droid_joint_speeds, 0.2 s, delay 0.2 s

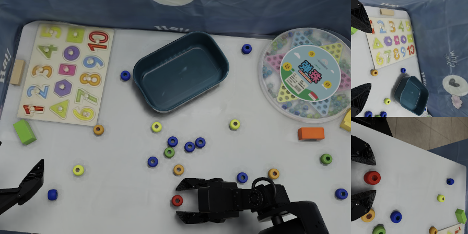R joints 18 -23 26 -125 34 21 73, 195 7 37, -8 69 -72, 99 11 0, 49. L joints 57 8 49 -161 27 48 -33, 267 333 222, 78 -22 -59, -28 -96 -2, 92. Camera 193 16 878, 25 2 -97, 10 -100 0

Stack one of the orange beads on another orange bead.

[0.01, 0.00, 0.00, -0.16, 0.04, 0.14, 0.09, 0.45, 0.00, 0.00, 0.00, 0.00, 0.00, 0.00, 0.00, 0.00]
